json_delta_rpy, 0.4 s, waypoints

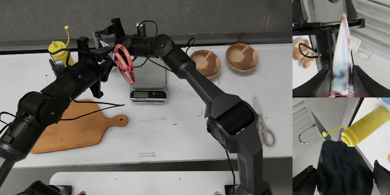R 443 142 242, 33 87 -37, -58 -12 -80, 74. L 333 95 350, 78 -51 -36, 46 8 89, 27. Camera -3 -4 863, 39 1 -92, -1 -100 -1

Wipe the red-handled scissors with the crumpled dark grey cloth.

{"right": {"position": {"x": 8.3, "y": 9.1, "z": 20.2}, "rotation": {"roll": 0.9, "pitch": -3.2, "yaw": 0.0}, "grip": 0.33}, "left": {"position": {"x": 0.0, "y": 0.0, "z": 0.1}, "rotation": {"roll": 0.1, "pitch": 0.0, "yaw": 0.0}, "grip": 0.00}}
